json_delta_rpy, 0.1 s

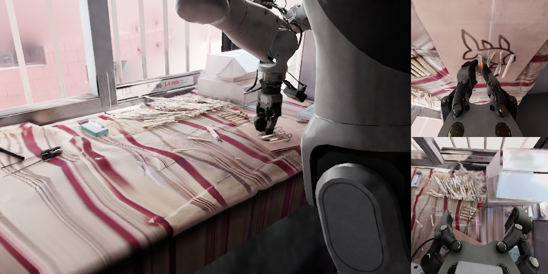R 459 -243 224, 82 13 -56, 14 -99 -3, 121. L 283 -111 23, 0 0 -100, -96 27 0, 11. Camera -286 621 397, 69 -60 -40, -65 -76 1

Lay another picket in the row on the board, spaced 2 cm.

{"left": {"position": {"x": 0.0, "y": 0.3, "z": 5.2}, "rotation": {"roll": 0.0, "pitch": 0.1, "yaw": 0.0}}}
